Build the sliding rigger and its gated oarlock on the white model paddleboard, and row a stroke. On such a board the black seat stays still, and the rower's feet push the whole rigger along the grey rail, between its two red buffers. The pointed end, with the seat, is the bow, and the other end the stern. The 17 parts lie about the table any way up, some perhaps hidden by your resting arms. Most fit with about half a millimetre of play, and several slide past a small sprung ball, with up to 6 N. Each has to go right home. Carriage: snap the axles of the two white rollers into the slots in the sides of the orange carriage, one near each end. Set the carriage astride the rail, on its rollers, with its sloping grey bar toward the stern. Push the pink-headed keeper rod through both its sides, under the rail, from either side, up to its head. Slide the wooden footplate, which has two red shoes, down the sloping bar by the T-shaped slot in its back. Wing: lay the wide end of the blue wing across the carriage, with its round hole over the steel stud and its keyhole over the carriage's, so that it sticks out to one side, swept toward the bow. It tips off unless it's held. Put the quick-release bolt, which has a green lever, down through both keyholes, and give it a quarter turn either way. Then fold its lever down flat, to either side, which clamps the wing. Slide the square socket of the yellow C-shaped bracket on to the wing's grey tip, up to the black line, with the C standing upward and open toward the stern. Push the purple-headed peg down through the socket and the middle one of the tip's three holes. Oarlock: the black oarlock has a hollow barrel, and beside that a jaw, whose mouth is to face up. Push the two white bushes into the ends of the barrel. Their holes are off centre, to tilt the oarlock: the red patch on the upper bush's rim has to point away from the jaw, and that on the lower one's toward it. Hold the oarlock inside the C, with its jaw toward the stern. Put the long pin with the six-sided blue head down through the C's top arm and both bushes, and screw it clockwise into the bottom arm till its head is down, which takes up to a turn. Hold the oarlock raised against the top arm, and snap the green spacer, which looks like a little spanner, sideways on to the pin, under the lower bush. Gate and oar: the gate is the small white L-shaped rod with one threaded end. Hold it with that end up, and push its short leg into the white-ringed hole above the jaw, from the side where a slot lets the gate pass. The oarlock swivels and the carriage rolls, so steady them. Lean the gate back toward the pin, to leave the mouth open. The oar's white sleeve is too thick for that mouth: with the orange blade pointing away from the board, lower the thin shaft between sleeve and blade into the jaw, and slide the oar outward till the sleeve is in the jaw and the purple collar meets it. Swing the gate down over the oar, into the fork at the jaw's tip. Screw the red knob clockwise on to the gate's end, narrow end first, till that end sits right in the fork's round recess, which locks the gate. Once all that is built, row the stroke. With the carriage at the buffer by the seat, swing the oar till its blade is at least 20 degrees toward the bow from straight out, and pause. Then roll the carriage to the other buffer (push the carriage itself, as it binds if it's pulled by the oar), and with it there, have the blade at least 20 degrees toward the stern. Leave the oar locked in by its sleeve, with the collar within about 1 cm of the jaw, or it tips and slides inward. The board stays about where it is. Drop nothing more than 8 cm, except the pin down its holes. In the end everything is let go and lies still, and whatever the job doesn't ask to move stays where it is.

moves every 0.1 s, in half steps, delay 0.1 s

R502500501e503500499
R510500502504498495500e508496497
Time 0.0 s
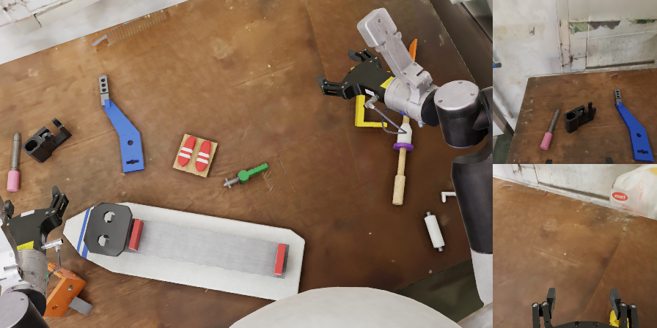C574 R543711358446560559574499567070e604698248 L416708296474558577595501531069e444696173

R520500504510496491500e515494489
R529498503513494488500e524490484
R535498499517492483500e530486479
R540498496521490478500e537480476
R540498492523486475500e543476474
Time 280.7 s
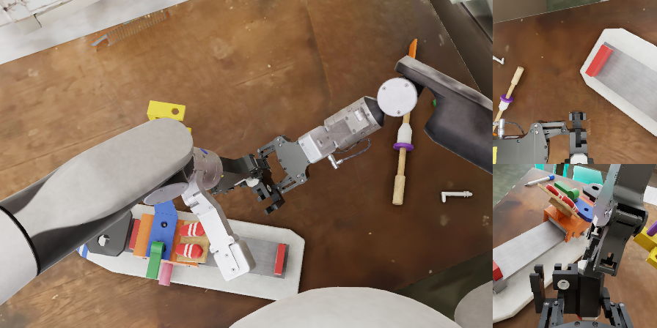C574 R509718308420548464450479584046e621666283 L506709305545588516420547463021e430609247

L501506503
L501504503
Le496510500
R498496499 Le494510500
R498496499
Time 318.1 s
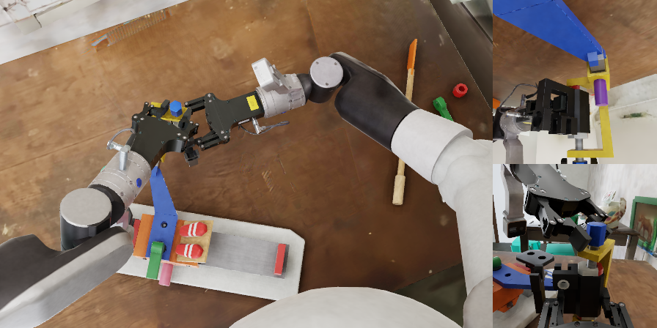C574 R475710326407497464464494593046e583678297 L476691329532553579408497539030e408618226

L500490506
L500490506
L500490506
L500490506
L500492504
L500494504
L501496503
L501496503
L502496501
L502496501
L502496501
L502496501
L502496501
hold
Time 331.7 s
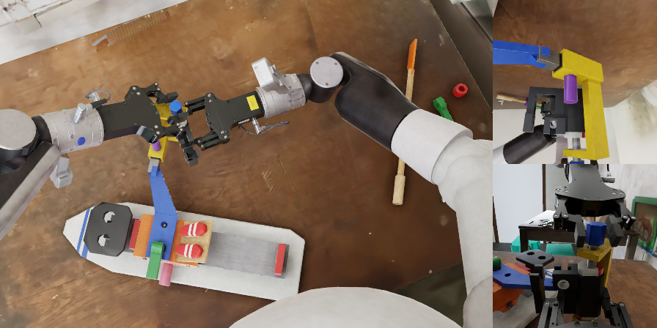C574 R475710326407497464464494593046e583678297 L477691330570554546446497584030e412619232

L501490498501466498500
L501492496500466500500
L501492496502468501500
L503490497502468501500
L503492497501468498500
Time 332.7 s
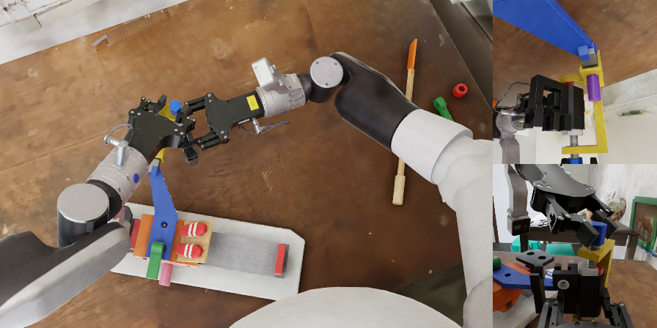C574 R475710326407497464464494593046e583678297 L476690330530553579408495539030e408618226

L504496501
L502496501
L502496501
L502496501
L502496501
L502496501
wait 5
L500498500503500497500
L497496501508500497500
L499502497505500498495
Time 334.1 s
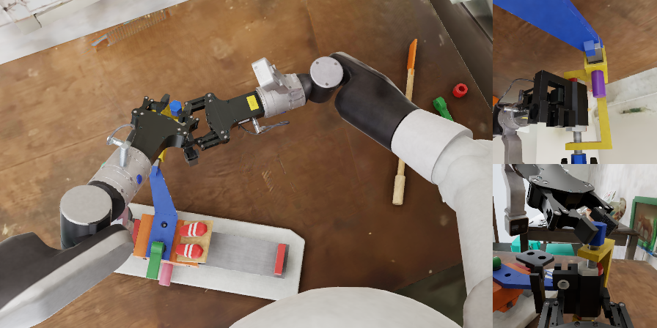C574 R475710326407497464464494593046e583678297 L476688330532550581408495539030e408618226

L500506496501500498495
L499504497498500499490
L501504498498500499490
L500504500500498500490
L499502502500498500491
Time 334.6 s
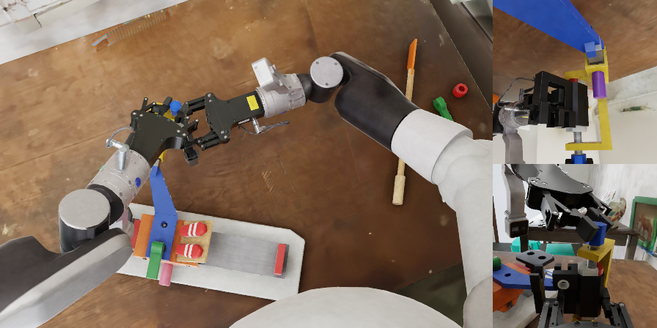C574 R475710326407497464464494593046e583678297 L476689330532550581408496539019e408619225

L500502500500500500495
L500502500500500500495
L500502500500500500495
L500502500500500500505
L500502500500516500500
L500502500500530500500
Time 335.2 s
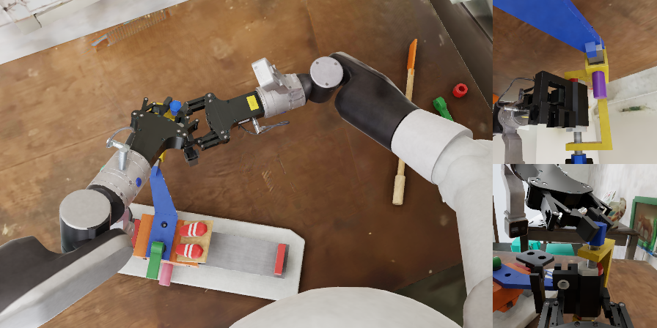C574 R475710326407497464464494593046e583678297 L477689330534549580409496541019e408619225

L497502501498532499500
L497502501498532499500
L498502499500534500500
L498504499500534500500
L497504501497534501500
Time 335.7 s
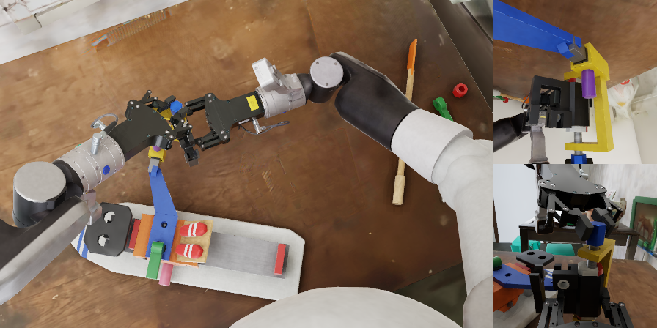C574 R475710326407497464464494593046e583678297 L477689329560550563429497570019e408619225

L499506502497534501500
L499506502500532500500
L499506502500532500500
L499506502498534499500
L499506502497534501500
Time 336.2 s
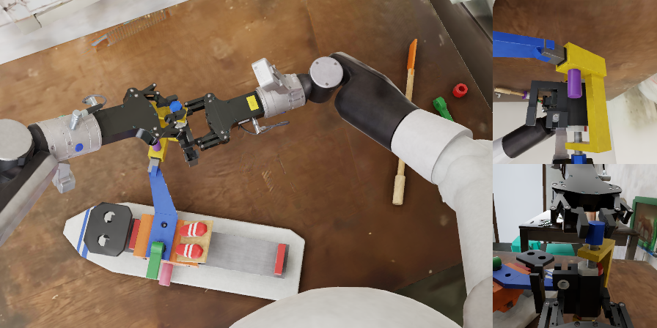C574 R475710326407497464464494593046e583678297 L477689329575550543452498588019e412621232

L499508502499534502500
L499508502500534500500
L501508503498532499500
L501508503497532501500
L501508503500518500500
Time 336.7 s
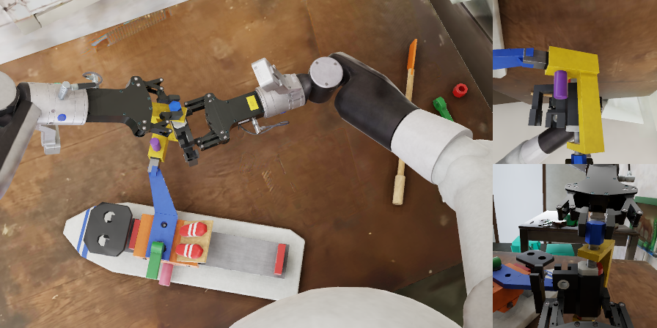C574 R474710326407497464464494593046e583678297 L477689328586550513486499599019e421628244

L501508503
L499506502
L499504502
L500504500
L500504500
L500504500
L500504500
L500504500
L500504500
L500504500
L498504499
L498504499
L498504499499500502514
L498504499499500502511
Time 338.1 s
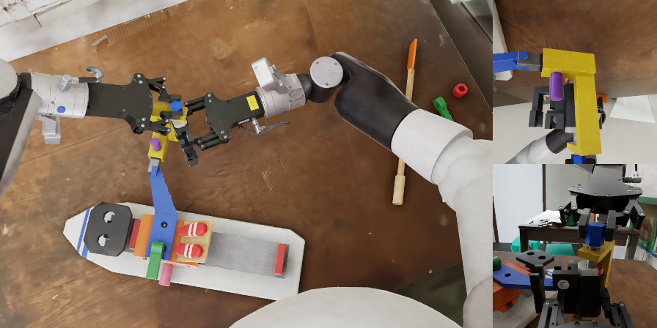C574 R475710326407497464464494593046e583678297 L477690329586550512487499599023e425630247

L500500500498500499507
hold
hold
L504496500
L504496500500486500500
